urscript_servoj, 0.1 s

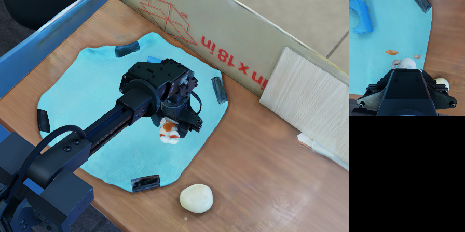R joints 7 10 18 1 62 -7, 306 40 89, 0 1 -100, 23 -97 -1, 37. Camera 50 -192 847, 32 28 -90, 66 -75 0
servoj([0.1147, 0.1752, 0.3162, 0.0188, 1.0889, -0.1254])
rq_move(84)

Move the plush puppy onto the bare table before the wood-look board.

servoj([0.0050, 0.2342, 0.2285, 0.0173, 1.1194, -0.1203])
rq_move(255)
